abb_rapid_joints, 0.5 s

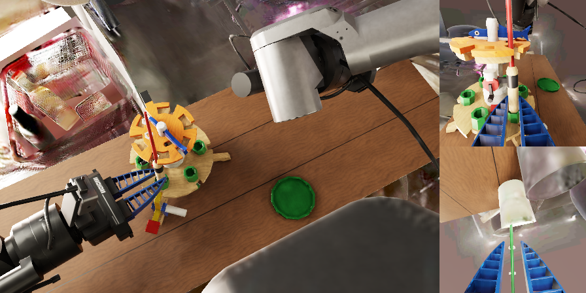R joints -104 -67 104 -115 -68 109 -105, 378 -412 297, 16 -80 -58, 97 2 24, 24. L joints -47 74 -69 -105 5 -39 33, 340 33 264, 11 -99 -11, -99 -12 9, 15. Camera 131 19 878, 32 -16 -93, -45 -89 0
T_ROB_R: MoveAbsJ [-104.4,-67.3,104.1,-114.6,-68.2,109.4,-104.7], vmax, fine, tool0;
T_ROB_R: g_MoveTo 23.6;
T_ROB_L: MoveAbsJ [-46.9,73.6,-69.0,-104.5,4.8,-38.9,33.4], vmax, fine, tool0;
T_ROB_L: g_MoveTo 14.5;

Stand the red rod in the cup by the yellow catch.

T_ROB_R: g_MoveTo 24.1;
T_ROB_L: MoveAbsJ [-46.0,72.9,-69.3,-103.3,4.5,-39.7,34.4], vmax, fine, tool0;
T_ROB_L: g_MoveTo 0.0;
